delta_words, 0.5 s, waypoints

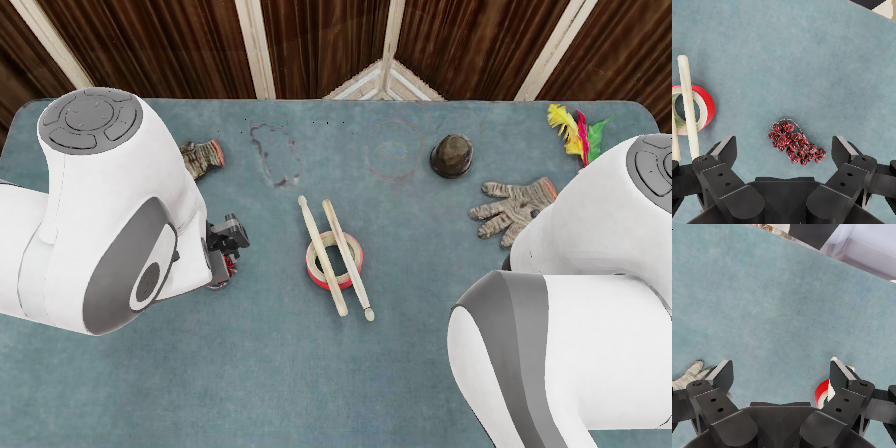R 207 565 128, 0 100 -1, -94 0 -34, 85. L -181 604 190, -3 100 -2, -94 -4 -34, 85. Camera 852, 1 92 38, 100 -1 0

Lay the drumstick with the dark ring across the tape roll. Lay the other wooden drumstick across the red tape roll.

R right 0 tipaway 0 open 1 L left 47 up 40 near 38 tipaway 1 tipright 2
